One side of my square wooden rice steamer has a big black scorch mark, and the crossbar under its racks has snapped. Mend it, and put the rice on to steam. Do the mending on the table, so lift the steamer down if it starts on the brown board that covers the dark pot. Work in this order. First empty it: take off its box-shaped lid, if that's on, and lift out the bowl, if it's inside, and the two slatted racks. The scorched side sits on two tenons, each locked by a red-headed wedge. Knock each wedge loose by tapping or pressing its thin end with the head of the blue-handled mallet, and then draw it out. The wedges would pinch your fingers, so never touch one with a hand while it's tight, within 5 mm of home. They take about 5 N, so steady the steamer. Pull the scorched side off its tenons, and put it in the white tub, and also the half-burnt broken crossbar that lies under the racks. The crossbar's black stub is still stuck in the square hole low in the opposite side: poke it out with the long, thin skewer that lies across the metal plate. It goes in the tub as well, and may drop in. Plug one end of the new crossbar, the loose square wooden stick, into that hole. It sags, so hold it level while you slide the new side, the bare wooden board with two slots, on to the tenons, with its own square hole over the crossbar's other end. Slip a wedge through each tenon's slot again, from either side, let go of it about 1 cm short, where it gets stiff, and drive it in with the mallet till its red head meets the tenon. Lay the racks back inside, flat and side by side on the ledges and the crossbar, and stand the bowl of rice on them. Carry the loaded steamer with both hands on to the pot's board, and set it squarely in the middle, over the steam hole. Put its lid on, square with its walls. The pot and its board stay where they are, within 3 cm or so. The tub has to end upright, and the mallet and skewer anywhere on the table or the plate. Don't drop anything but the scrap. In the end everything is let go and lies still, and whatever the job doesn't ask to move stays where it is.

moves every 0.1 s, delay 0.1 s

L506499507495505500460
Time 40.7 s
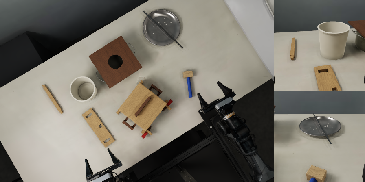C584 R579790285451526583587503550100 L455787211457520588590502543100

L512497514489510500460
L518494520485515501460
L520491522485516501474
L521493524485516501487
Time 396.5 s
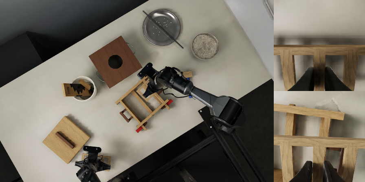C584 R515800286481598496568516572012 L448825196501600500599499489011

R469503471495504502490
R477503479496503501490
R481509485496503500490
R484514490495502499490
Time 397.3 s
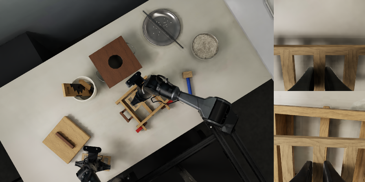C584 R503805276481598489571521567012 L448825196501600500599499489011

R491509494497501499490
R491508495497501499490
R491508495
R492508495
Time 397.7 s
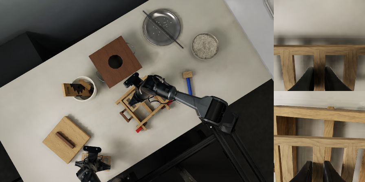C584 R501807275482598487572522566012 L448825196501600500599499489011

R493506496
R495504497
R495502497
R496502498
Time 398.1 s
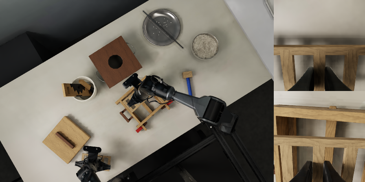C584 R500809275483598486572522566012 L448825196501600500599499489011

R496502498
R496502498
R496502498
R496502498
R496502498
R497502498
R498501499
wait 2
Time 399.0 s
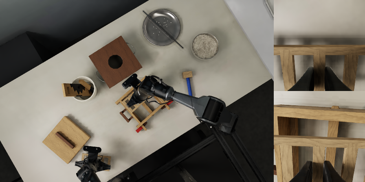C584 R499809274483598486572522565012 L448825196501600500599499489011

hold
R499510501499500500490
R499520502
R501521508500500499490
R505519514
R505517516505500494490
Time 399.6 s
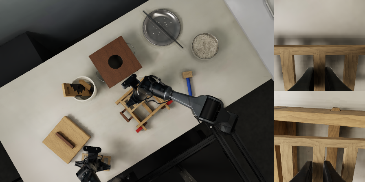C584 R499813274484597485573522565012 L448825196501600500599499489011

R503518515508500491490
R500518511510500489490
R500515507509500490490
R500512505508500492490
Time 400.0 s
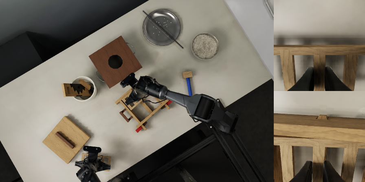C584 R499819277492599491574512566012 L448825196501600500599499489011

R501507505505500495490
R502506505504500497490
R502507504504500497490
R501508504504500497490
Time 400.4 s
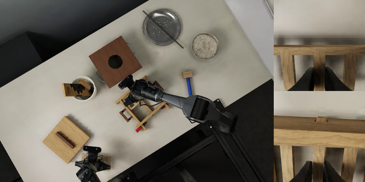C584 R499822277497600496574505567012 L448825196501600500599499489011

R500509503504500497490
R500507503503500498490
R500503503
R500501503
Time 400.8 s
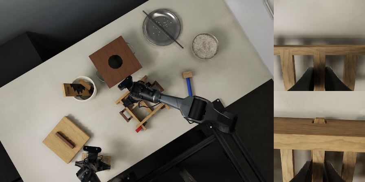C584 R499825277500600498575501566012 L448825196501600500599499489011

R500500503
R501500503
R501500504
R500500504
R500500504
R501500504
R501500503
R501500503
R501500504
R501500503
R501500503
R501500504502499500514 L511495509500496499490
R501500504502499500513 L522490519501492497490
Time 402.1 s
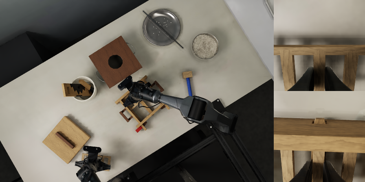C584 R499825277501600498575501566013 L449824196501600500599499490011

R501500504502499500509 L530487525501489495490
R501500503 L530487530501488495490
R501500503 L528487532500488495490
R501500502 L527487534500488495490
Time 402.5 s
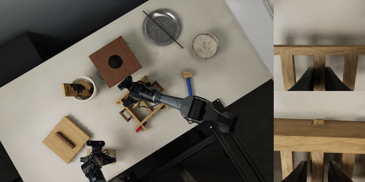C584 R499825278501600498575501566023 L457820204504600501600496501011

L519493522499492496490
R501487502502499503500 L519493521499492496490
R502474503503500506500 L521491524499492496490
R502465503503500509500 L525488530499490496490
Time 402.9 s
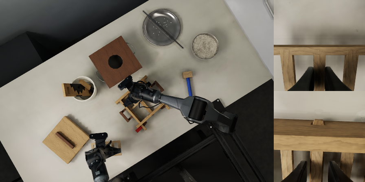C584 R499823278499600500575501567023 L463816213507600503599492511011

R509466513503502507500 L527487531500489496490
R517471523503504505500 L529487530499488496490
R524476530502505503500 L530487530499488496490
R528483535502505501500 L530488530499488496490
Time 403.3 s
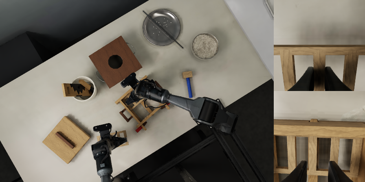C584 R501812281491600503576505565023 L471811224510599505597489523011

R530488536501504500500 L530490530499489497490
R531492537501504499500 L529491530499489497490
R523495526501503499500 L521495520499492498490
R524498525500503498500 L521494520499492498490
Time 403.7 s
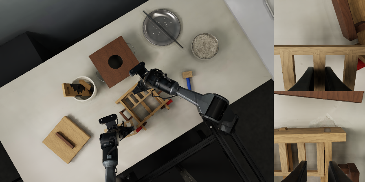C584 R509808293489599505580505560023 L480807235512599507593486535011

R527499527500503498500 L523493522499492497490
R532500533499503498500 L527490528500490497490
R525500524 L521493520500493498490
R526500522499502499500 L522494519500493498490
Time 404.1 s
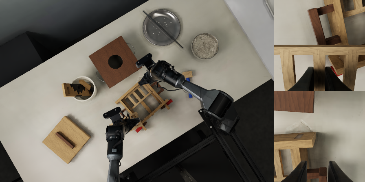C584 R516808302491599506582504557023 L487804243514599509588484544011

R529500522499503499500 L525494522499492498490
R535500527499504499500 L530493526500490498490
R526500520499503499500 L522496519499493498490
R527499518499503499500 L520503519500493499490
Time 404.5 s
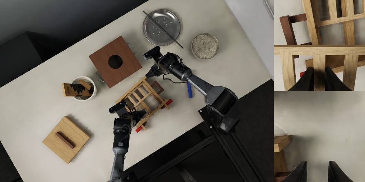C584 R525808310492600506584503554023 L495801251515598512583481552011

R530499519499504499500 L522510523500493499490
R537498522499505499500 L527514528500492498490
R529499516499504500500 L519511523501494499490
R530499515500503500500 L518514523502495499490
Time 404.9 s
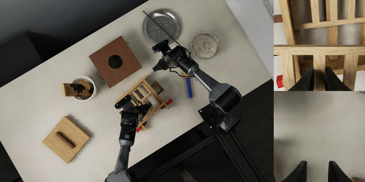C584 R534807317493600507587503550023 L502803257516598511578480559011

R533499516500503500500 L521519525502495499490
R538498521500505500500 L525524529503494499490
R528498516500504500500 L519519522502496500490
R528499515501504500500 L510510513
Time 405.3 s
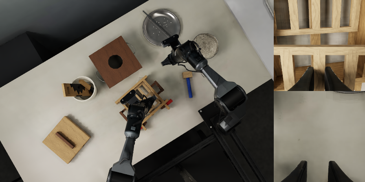C584 R544807323494600507589502545023 L509809264517598513574479564011

R532500516501504500500 L503504507
R539500520501505500500 L501501504
R530500516501503500500 L501502503
R531499514501503500500 L501502503
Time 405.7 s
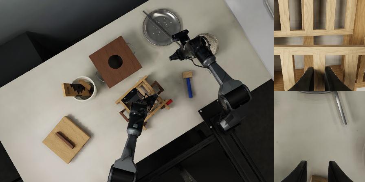C584 R554807328495600508591502540023 L510810266517598513572479566011

R534499515502504501500 L501502503
R541500518502505501500 L501502503
R530500513502503500500 L501502504
R530499511501503500500 L501502503
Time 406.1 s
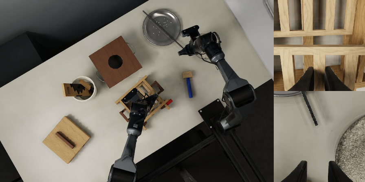C584 R565807333495599510593501536023 L510810266517598514572478565011

R534499511502504500500 L501502502
R542498513502505500500 L500501502
R532499510502504500500
R532499509502504500500
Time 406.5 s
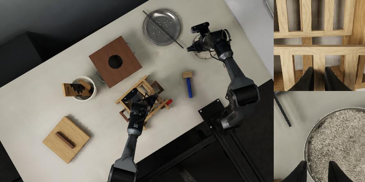C584 R575807337495599512595501531023 L511811266516598514573478565011

R536499509502504500500
R540499510503505500500
R532499508502504500500
R527499507502503501500
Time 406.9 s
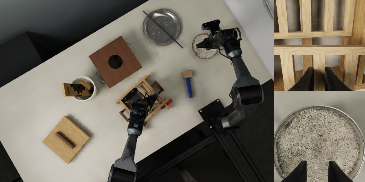C584 R586807340496599514597500526023 L511811266516598514573478565011

R524499506502503501500
R523499506502503501500
R519500505502502501500
R515500504501502501500
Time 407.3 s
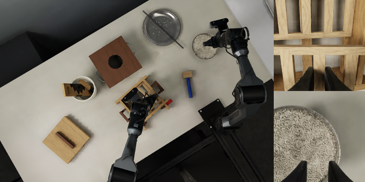C584 R594806343497599516597499523023 L510811266516598514573478565011

R512500503
R511500502
R510500503501501501500
R510501503
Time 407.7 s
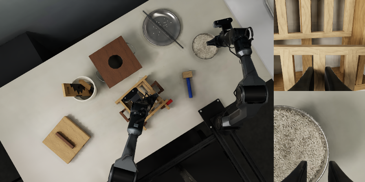C584 R597806343497599517598499521023 L511811266516598514573478565011

R510501504501502501500
R508501503
R505501502
R503501502
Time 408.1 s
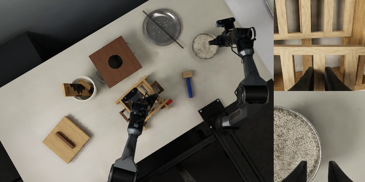C584 R600806344497598518598499520023 L511811266516598514573478565011

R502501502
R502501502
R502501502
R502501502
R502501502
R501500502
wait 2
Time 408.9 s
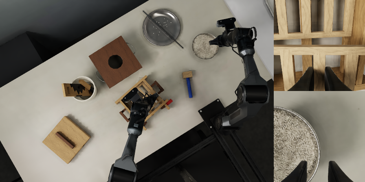C584 R600806344497598517598500520023 L511811266516598514573478565011

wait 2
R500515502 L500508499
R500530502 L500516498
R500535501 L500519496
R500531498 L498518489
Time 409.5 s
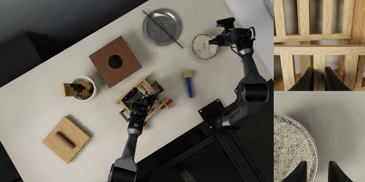C584 R600811345496598519598500520023 L511813267516597516573477565011

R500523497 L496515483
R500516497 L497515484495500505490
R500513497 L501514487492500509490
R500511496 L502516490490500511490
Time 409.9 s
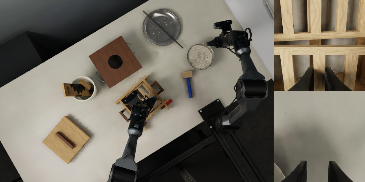C584 R600818346496598519598500520023 L510818264514598514574481565011

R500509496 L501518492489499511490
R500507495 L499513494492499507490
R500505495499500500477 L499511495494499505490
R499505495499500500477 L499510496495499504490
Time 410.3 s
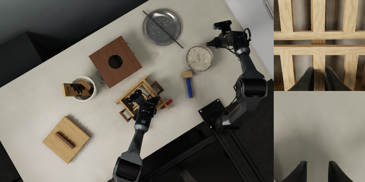C584 R600819346496598519598500520016 L511823263504600506575493566011

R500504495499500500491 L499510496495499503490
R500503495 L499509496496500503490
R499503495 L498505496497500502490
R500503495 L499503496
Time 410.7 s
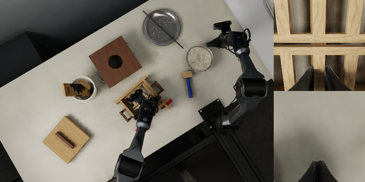C584 R600820346496598519598500520000 L511825263501600503575497566011

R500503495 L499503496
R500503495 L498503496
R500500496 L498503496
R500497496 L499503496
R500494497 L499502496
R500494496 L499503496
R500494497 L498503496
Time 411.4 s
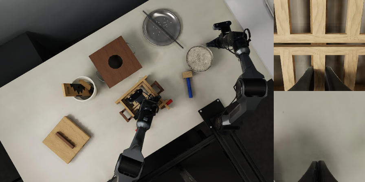C584 R600820345496598519598500520000 L511826263501600503575497566011

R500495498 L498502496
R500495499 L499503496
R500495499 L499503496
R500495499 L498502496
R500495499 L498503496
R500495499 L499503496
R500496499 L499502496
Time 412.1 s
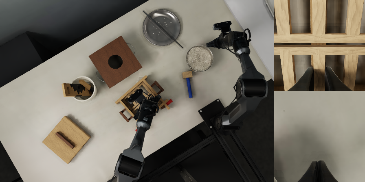C584 R600819345496598518598500520000 L511826263501600503575497566011

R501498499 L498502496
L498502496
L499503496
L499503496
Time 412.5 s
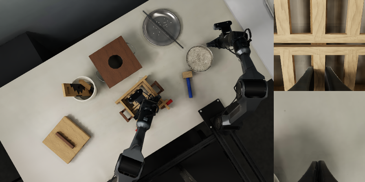C584 R600819345496598518598500520000 L511826263501600503575497566011

L498502496
R497488491500498499524 L498502496498500501514
R494476482500495499524 L499503496498500501513
R491469476500493500515 L499502496498500501510
R484478468498492500500 L499502496
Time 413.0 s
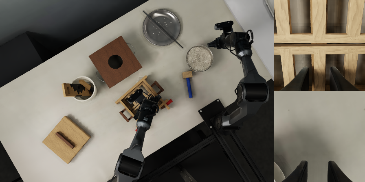C584 R600813343496598520598500521022 L511826263501600503575498566022

R476489464497491500500 L498501496
R472496463497491500500 L498501496
R480500474498493500500 L497486496500499500500
R489502486498496500500 L496471495502499500500
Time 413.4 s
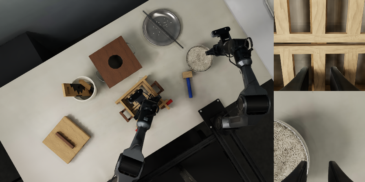C584 R594807333495598519596499529023 L511826263501600503575498566023

R495503494 L495464494503499500500
R496504496 L486465487505499504507
R496504496 L477471479507499507507
R496504496 L470476471507498510500
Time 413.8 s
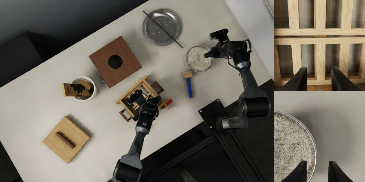C584 R593806331495598518595500531023 L510816262499600508575495566028

R497504497 L477486477504498508500
R497504497 L476491478505498508500
R497504497 L471493475507499509500
R496504497 L466493470508499510500
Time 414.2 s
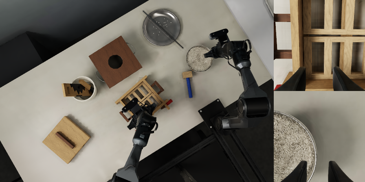C584 R593806331495598518595500531023 L501810254489598515575498566029

R496504496 L473494478506499508500
R497503497 L472497479506499507500
R498504497 L469498477507499508500
R498503497 L465499474508499509500
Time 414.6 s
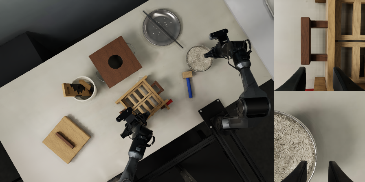C584 R593806331495598518595500531023 L492808246480595522575500566029

R498503497 L471499480507499507500
R497503497 L474500483506500506500
R497503497 L477501485505500505500
R498503497 L477501485504499504500
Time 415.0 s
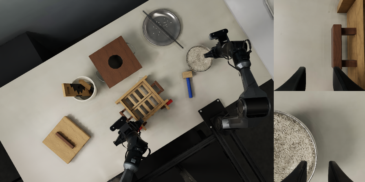C584 R593806331495598518595500531023 L484808240473591530575500566029

R498503497 L480501487504499504500
R498503497 L482501489503499503500
R497503497 L485502490502498503500
R497503497 L486502491502498502500
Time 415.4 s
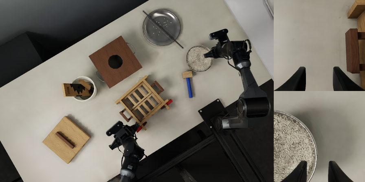C584 R593806331495598518595500531023 L479808237470589535576500565029

R498503498 L487502491502498502500
R498503498 L487502491
R498503498 L488501491501499502500
R498503498 L490501492
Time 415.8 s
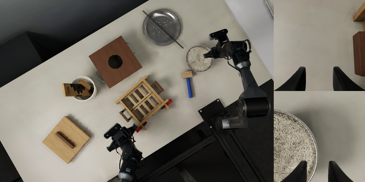C584 R593807331494598518595500531023 L476808236469588537576500565029

R498502498 L492502494
R498502498 L494502495
R499502499 L495502495
R499502499 L495502495
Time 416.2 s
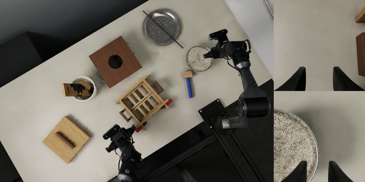C584 R593807331494598518595500531023 L475808235468587537576500565029

R499502499 L495502495
R499502499 L495502495
R499502499 L495502495
L495502495
L496501496
L497500498
L498500499
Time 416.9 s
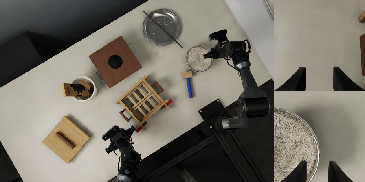C584 R592807330494598517595500532023 L474808234468587537575500566029

hold
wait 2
R500513501
R500523502
R499528504
